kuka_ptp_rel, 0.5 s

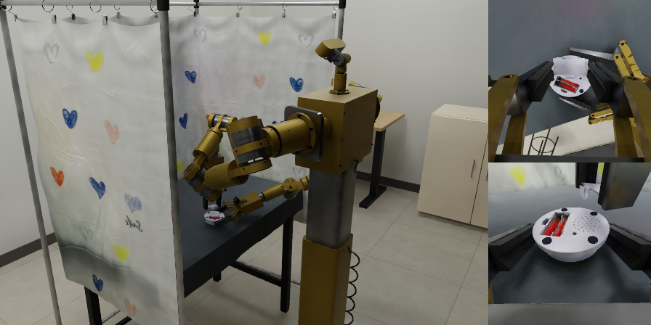R joints 112 -107 -116 -47 45 6 -51, 392 201 19, 58 75 -32, 79 -61 -1, 85. L joints 26 89 -34 -83 -53 117 -54, 407 180 75, 5 0 -100, -43 -90 -2, 48. Camera -675 1445 875, 55 -76 -34, -81 -59 0

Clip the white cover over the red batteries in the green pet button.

R: GRIP(44.4)
L: PTP_REL {A1 5.84, A2 -4.64, A3 1.51, A4 -15.50, A5 1.50, A6 2.32, A7 15.22}
L: GRIP(44.9)
